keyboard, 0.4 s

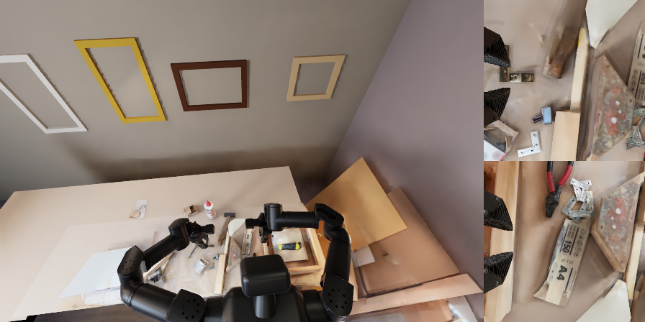R 96 1232 443, -13 99 -10, -12 8 99, 29. L -249 1266 429, 26 97 0, 2 0 -100, 28. Camera 1336, -2 75 66, 100 2 0

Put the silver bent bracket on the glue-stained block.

R> d47 r8 w24 i5 e1 l9 x1 L> x1
